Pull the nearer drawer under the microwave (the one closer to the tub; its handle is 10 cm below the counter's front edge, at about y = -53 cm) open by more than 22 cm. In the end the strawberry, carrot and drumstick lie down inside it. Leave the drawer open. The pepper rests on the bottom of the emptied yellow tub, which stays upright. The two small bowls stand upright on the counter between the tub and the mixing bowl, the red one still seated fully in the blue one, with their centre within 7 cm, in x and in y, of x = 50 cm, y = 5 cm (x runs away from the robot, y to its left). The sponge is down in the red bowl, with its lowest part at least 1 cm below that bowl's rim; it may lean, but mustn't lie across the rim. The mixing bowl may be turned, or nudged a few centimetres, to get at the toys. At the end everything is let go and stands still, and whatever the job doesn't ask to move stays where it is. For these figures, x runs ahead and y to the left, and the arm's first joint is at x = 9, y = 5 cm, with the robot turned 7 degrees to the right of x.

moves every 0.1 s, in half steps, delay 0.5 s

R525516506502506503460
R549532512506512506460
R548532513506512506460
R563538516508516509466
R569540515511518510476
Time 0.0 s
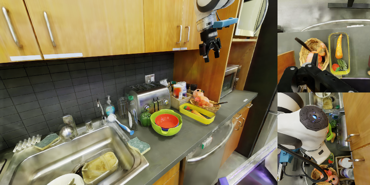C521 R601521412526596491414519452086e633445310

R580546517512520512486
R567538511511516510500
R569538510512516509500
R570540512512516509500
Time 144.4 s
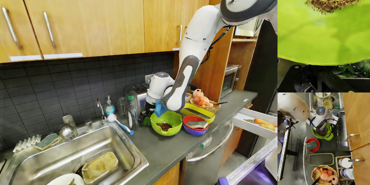C521 R503612412472593526432500426078e581471354

R500450488
R499412479
R499378470
R509350464
R522338459
R528372472
R533416478
R533460481
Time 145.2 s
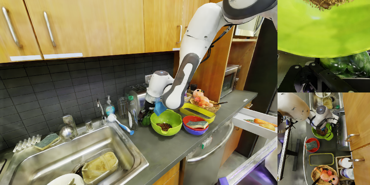C521 R501608411472593525432500426078e584468353

R526488482
R519494484
R513492487
R510488489
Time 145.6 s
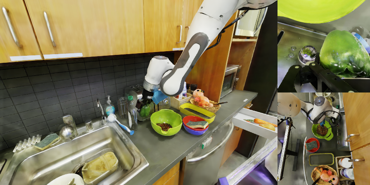C521 R500589408472592526432500426078e592459348

R508488490
R508488490
R508488490
R508488490
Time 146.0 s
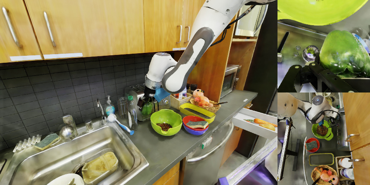C521 R502587407473593526433500426078e595457346

R508488490
R509488492
R509488495
R507490496
R505492497
R505496497
R503496498
R503496498
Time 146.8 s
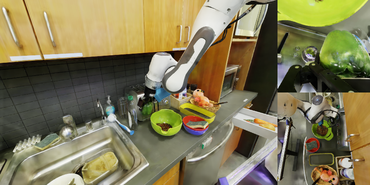C521 R503587406473593525433500426078e596457345

R503496498
R503496498
R503496498
R502496499
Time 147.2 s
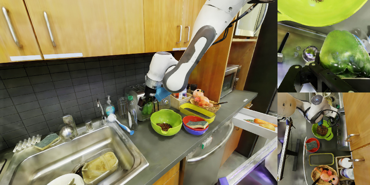C521 R503586406473593525433501426078e596456345

hold
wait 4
R510496501500504500490
R518490503500510500490
R534482506500518500490
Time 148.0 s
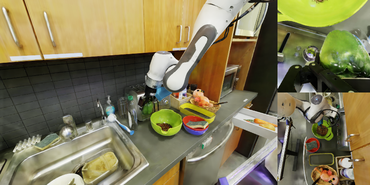C521 R504585406473593525433501426078e597456344

R546472507500524500490
R569476515500530500490
R586480519500536500490
R587488518502534499490
R593492519502536499490
R593494519502536499490
R587496518500534500490
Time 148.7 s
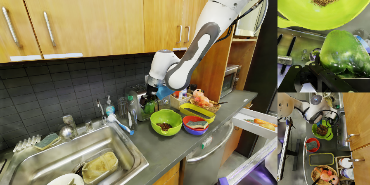C521 R508584407475593526427500432078e599454343

R588494519501536502490
R589494521503536501490
R588494522503536501490
R589492524502536499490
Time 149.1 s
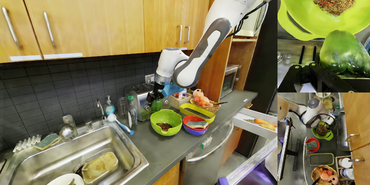C521 R521582410481594529416500446078e605451340

R592492525502536499490
R587492525503534501490
R590492526503536501490
R593492526503536501490
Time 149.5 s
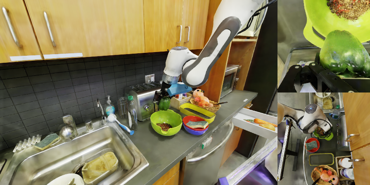C521 R534583413487594531408500462078e610449338

R588492527503534501490
R589492528503536501490
R592492529503536501490
R586492528503534501490
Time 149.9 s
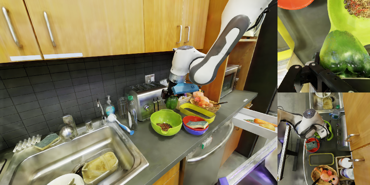C521 R548583417493594532402500479078e615448336

R589492528503536501490
R590492530503536501490
R587492529503534501490
R588494531503536498490
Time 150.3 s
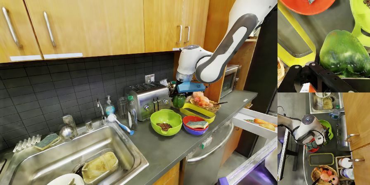C521 R561583420499595532400500497078e619447335

R591494532503538498490
R583496530503534498490
R577516528504532500490
R575536528504530500490
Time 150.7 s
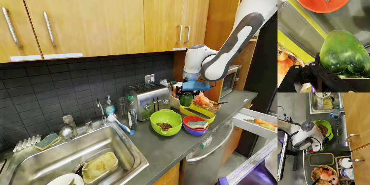C521 R575583423505595531401500516078e623446334

R553536522504522500490
R531560521504512500490
R509576523505504501490
R499588522
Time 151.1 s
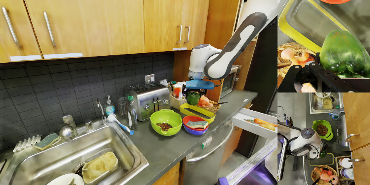C521 R588583426511595528406501533078e625446334

R499576522
R497568525
R495556531
R493550532
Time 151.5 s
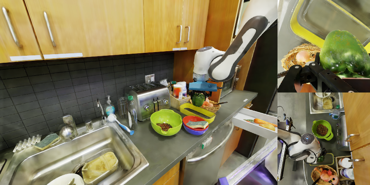C521 R596587427515595527410502544078e625447336

R493546532
R492542530
R491536528
R490534527
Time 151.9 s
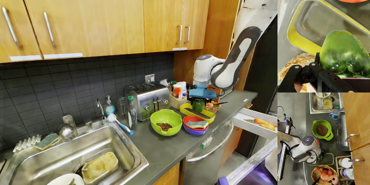C521 R597597426516595526410503544078e620449344

R489532525
R489530525
R489528525
R491522524
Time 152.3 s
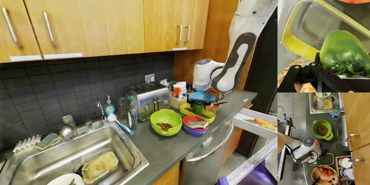C521 R597603426516595526411502545078e616451349

R490516522
R490512522
R490510522
R492510521
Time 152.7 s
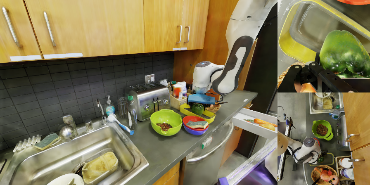C521 R597606427516595527411502545078e614453352

R492510521
R491510520
R491510520
R491510520
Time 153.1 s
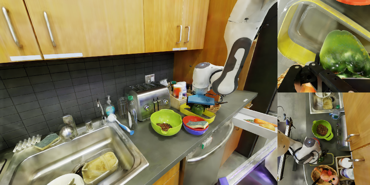C521 R597607427516595527411502545078e613454353

R491510520
R491510520
R492510519
R494510513
R496506509
R498502504
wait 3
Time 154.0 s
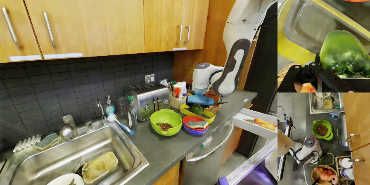C521 R597608429515595528410501544078e612455354

R498498501500500500514
R500498500500500500508
R500498500500500500508
hold
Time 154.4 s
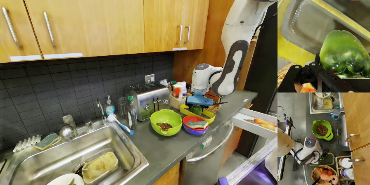C521 R596609429515595528410501544078e610456355

hold
hold
hold
hold
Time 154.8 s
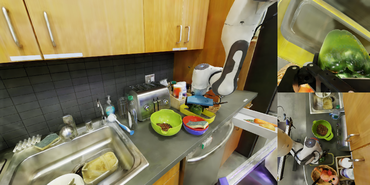C521 R596608430515595529410501544084e610456355

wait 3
R496472493
R492446484
R488404477
R490372464
R496346458
R504334456
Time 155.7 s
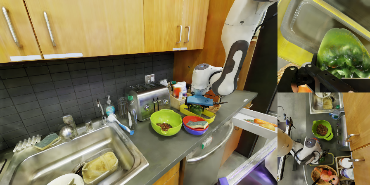C521 R596608430515595529410501544086e611455354

R511378456495498499500
R511426456493496500500
R510472459493496500500
R508498463492496498500
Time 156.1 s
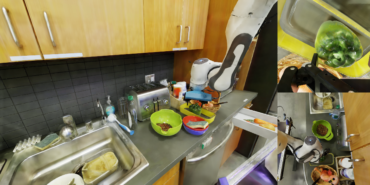C521 R593598431515594530411500545086e616451347

R506506471492498498500
R505504476492498498500
R504500479493498497500
R505500481493498497500
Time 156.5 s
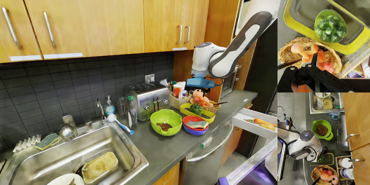C521 R593580430514594532411498545086e628446332

R505500481493498497500
R505500481493498497500
R505500481493498497500
R505500481493498497500
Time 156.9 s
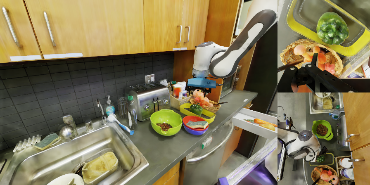C521 R594580428514594531411499545086e629445331

R505500481493498497500
R504498484
R502498487
R502496492
R504496495
R502498496
R503498498
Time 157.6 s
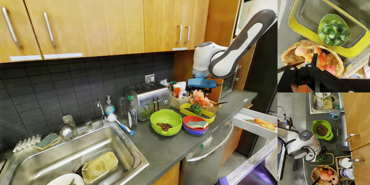C521 R594580427515594529410500544086e629445331

R503498498
R503498498
R503498498
R503498498
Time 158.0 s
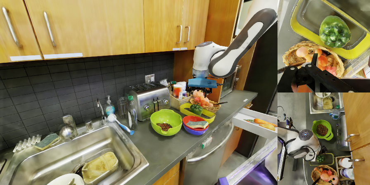C521 R594580426515595528410501544086e629445330

R503498498
R503498498
hold
hold
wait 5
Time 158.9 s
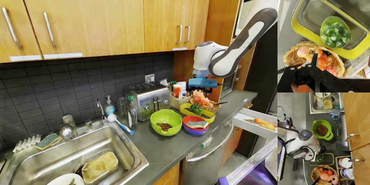C521 R594580425515595528410501544086e630445330

hold
hold
hold
hold
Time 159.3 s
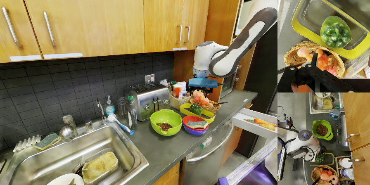C521 R594580425515595528410501544086e630445329

hold
hold
hold
hold
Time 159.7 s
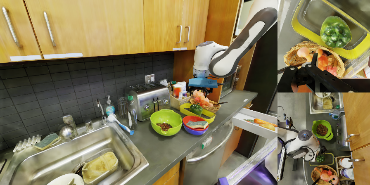C521 R594580425515595528410501544086e630445329

hold
hold
hold
hold
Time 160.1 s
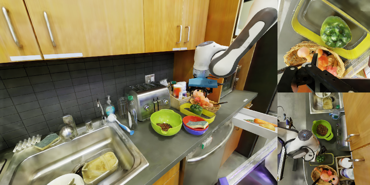C521 R594580425515595528410501544086e630445329

done
